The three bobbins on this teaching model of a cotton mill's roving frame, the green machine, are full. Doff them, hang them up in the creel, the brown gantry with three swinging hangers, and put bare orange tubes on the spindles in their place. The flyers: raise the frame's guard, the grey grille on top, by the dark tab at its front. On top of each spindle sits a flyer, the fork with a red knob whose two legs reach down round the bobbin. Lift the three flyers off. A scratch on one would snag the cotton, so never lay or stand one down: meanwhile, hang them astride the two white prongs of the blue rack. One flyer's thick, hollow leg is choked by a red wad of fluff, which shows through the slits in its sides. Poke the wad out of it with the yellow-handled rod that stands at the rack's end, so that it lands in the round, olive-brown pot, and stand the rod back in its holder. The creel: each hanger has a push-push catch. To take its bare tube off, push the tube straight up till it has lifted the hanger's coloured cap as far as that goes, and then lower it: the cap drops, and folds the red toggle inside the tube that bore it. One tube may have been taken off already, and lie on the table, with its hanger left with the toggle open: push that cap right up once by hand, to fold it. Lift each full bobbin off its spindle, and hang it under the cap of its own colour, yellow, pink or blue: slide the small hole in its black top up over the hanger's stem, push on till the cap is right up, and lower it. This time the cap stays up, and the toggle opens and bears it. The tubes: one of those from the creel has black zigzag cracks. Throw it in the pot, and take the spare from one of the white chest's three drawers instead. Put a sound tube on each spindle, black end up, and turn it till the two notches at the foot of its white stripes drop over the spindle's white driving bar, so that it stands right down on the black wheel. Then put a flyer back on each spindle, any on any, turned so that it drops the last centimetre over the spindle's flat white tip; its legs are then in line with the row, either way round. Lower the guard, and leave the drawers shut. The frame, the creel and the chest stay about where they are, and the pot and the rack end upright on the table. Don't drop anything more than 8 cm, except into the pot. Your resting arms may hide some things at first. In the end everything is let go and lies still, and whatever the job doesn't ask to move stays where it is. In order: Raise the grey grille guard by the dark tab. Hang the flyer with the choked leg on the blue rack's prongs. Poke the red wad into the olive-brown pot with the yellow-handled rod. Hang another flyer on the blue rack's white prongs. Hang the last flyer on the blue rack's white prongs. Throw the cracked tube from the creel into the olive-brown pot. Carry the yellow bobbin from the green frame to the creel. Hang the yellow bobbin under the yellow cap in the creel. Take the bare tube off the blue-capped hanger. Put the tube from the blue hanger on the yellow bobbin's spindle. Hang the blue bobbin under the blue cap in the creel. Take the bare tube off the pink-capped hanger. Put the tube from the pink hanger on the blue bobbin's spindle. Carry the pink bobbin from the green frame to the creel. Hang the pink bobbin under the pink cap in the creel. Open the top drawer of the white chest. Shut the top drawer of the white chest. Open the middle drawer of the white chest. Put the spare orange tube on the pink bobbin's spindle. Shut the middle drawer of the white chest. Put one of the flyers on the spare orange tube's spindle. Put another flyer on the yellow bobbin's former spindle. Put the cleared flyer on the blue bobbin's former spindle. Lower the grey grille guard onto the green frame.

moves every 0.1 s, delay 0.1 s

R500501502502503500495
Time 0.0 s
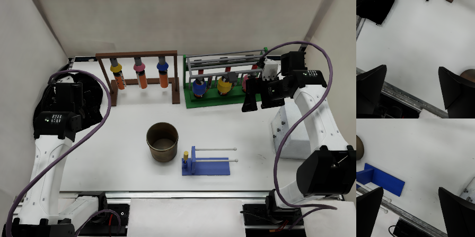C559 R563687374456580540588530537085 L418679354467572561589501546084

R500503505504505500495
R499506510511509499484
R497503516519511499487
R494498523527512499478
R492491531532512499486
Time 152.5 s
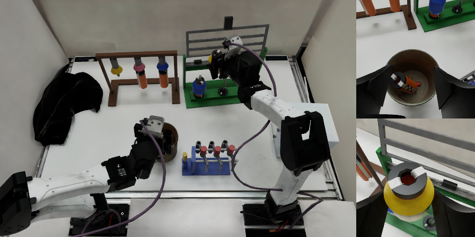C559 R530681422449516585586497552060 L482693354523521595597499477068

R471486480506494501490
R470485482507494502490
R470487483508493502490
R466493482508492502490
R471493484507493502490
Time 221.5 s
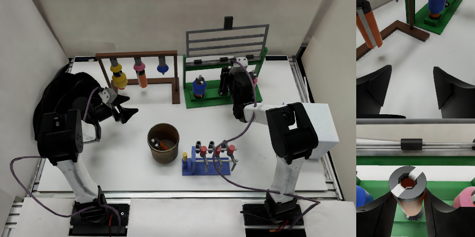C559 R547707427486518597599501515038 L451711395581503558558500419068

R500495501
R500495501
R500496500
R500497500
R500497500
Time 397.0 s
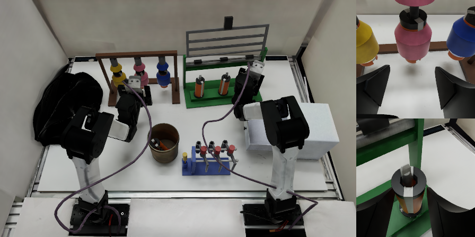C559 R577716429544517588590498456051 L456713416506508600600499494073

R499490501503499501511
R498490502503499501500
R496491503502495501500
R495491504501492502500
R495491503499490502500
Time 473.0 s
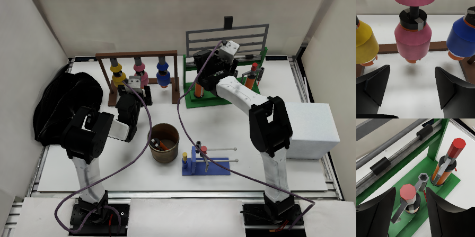C559 R550695426559529575579498439046 L456713416506508600600499494073

R480479474498498499500
R473480466496489498500
R471485461496482497500
R477496459496477497500
R479505464496473497500
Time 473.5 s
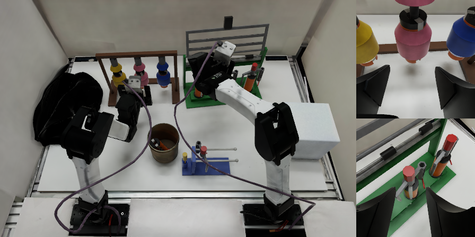C559 R543687413550530581586495449046 L456713416506508600600499494073

R477509471498470499500
R473510474499468499500
R471508475499467500500
R469505475500466501500
R470503475500466502500
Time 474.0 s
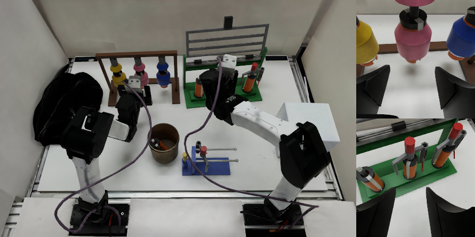C559 R540688400522532592597493479046 L456713416506508600600499494073

R472504474500466502500
R473506473500466501500
R474507472499466500500
R477508472499466500500
R479508472499466499500
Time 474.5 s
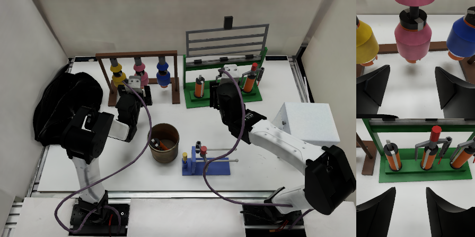C559 R535686388487532594599495515046 L456713416506508600600499494073

R481508472499466499500
R482509471498466499500
R483510470498465499500
R484513468497465498500
R485517467496465496500
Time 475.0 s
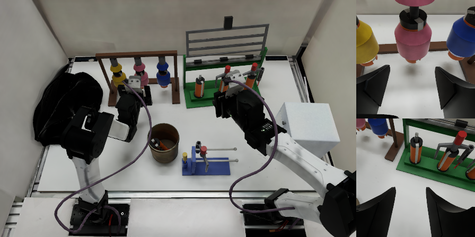C559 R534682379457529585588495546046 L456713416506508600600499494073

R485518466495465496500
R486519466495465496500
R488519465495465496500
R489519465496465496500
R489519465496465496500
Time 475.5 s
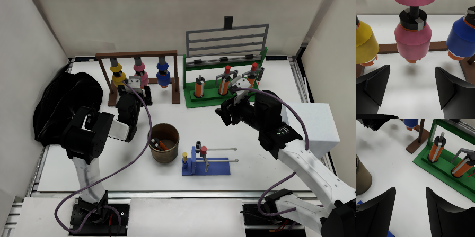C559 R534681370433531567569491572046 L456713416506508600600499494073

R489518466496465496500
R489516466497465497500
R490512468498465498500
R490508471499466498500
R489509473499466498500
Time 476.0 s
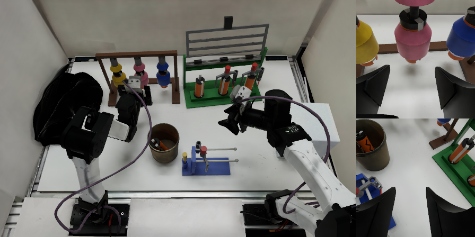C559 R534684361417534543541487590046 L456713416506508600600499494073

R489511473499467498500
R489514471498467499500
R490516471497468499500
R488517470496468499500
R487518469495469499500
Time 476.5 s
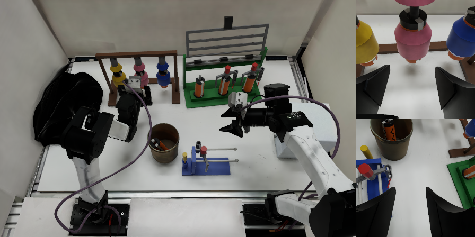C559 R532685355410540516509481598046 L456713416506508600600499494073

R486519466493470500500
R485518464491472501500
R485514467490477502500
R486510470488481503500
R487507474488485504500
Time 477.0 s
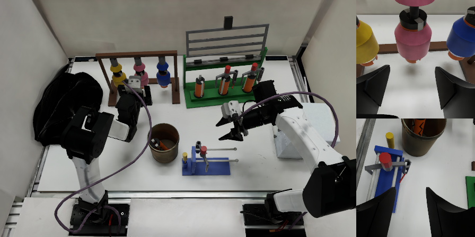C559 R529691348412546491481482597046 L456713416506508600600499494073

R487506477487487504500
R487506478487489504500
R488504481487491504500
R489503483486493504500
R489503483484495503500
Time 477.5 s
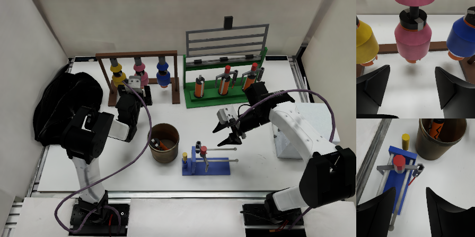C559 R527693344414548480470486594046 L456713416506508600600499494073

R488504483483496503500
R489503484484497503500
R490502487485498503500
R492501490486499504500
R492501491487499504500
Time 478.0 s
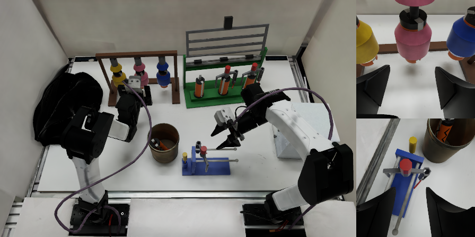C559 R526694342416548475467490594046 L456713416506508600600499494073

R492500491487499504500
R492500492488499504500
R493499492489499504500
R495497494493500504500
R497496496496500503500
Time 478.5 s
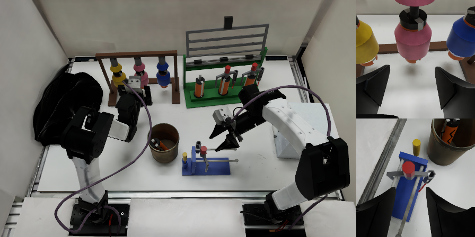C559 R525695340415544470466498594046 L456713416506508600600499494073

R498496498
R499498499
hold
hold
hold
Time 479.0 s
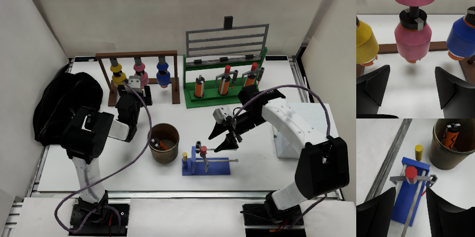C559 R524694340414541469466500594046 L456713416506508600600499494073

hold
R498501499498501499500
R495502497496502498500
R490503496496503498500
R486504495497503498500
R485505495500502499500
R485505496
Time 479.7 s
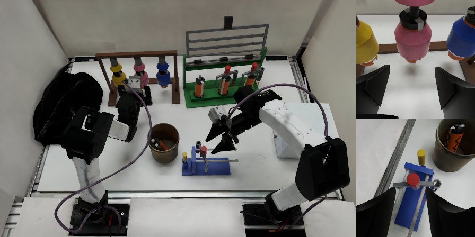C559 R520694337415541467467506594046 L456713416506508600600499494073

R487507499504501501500
R489509501506501501500
R493512503506501501500
R496512504506501501500
R498513505506501500500
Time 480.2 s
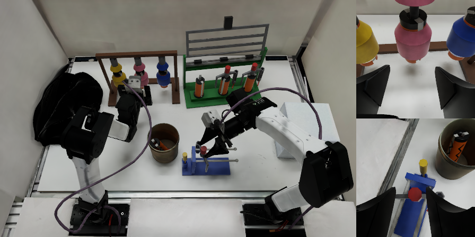C559 R516696335415540467466505594046 L456713416506508600600499494073

R499514504506500500500
R499514503505500500500
R500513503505500500500
R501511503504501499500
R501509503504501499500
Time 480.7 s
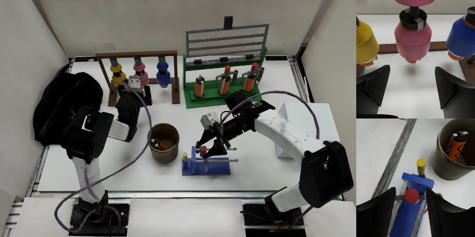C559 R515698336414540468466502594046 L456713416506508600600499494073

R501508502504501499500
R502508502503500499500
R502508501503500499500
R502506502503500499500
R502505502503501499500
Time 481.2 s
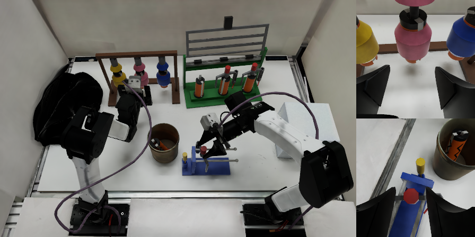C559 R515700336414540468466502594046 L456713416506508600600499494073

R501503502503500499500
R501501502503500499460
R500499502502500500460
R500498501501500500467
R500498501501500500482
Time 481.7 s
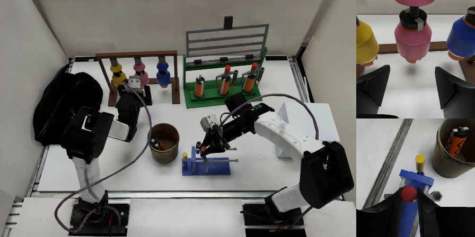C559 R515701336414542469466500594020 L456713416506508600600499494073

R500498500500500500482
R500499500500500500482
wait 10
R500492500
R501486501
R500471500
R500459500
R501451498
